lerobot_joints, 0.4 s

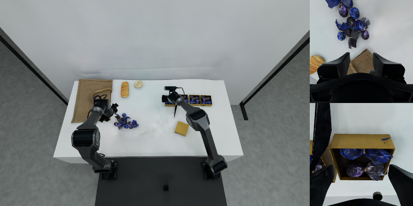R joints 21 144 -108 -19 38 41, 519 -95 44, 43 -1 -90, 3 100 0, 88. L joints 1 98 -61 4 51 -51, 327 318 158, 13 3 -99, -77 64 -8, 47. Camera -116 29 1141, 48 0 -88, 0 -100 0
{"right_j1.pos": 21.4, "right_j2.pos": 143.7, "right_j3.pos": -107.8, "right_j4.pos": -19.2, "right_j5.pos": 38.2, "right_j6.pos": 40.7, "right_grip.pos": 88, "left_j1.pos": 0.7, "left_j2.pos": 98.1, "left_j3.pos": -61.3, "left_j4.pos": 3.6, "left_j5.pos": 50.7, "left_j6.pos": -51.3, "left_grip.pos": 47}

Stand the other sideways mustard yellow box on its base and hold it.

{"right_j1.pos": 20.7, "right_j2.pos": 137.2, "right_j3.pos": -110.0, "right_j4.pos": -14.9, "right_j5.pos": 49.2, "right_j6.pos": 26.5, "right_grip.pos": 95, "left_j1.pos": 0.7, "left_j2.pos": 98.1, "left_j3.pos": -61.3, "left_j4.pos": 3.6, "left_j5.pos": 50.7, "left_j6.pos": -51.3, "left_grip.pos": 48}
